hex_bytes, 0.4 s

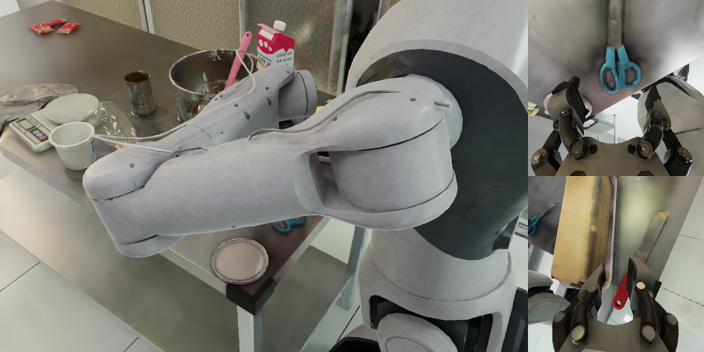R 303 566 1001, -77 63 -1, 20 26 95, 31. L 41 630 660, 3 100 4, 96 -4 27, 88. Camera 677, 0 65 76, 100 0 0

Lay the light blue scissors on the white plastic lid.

78D8407BD7D580485DBC97EE83B83584D7DA80A450
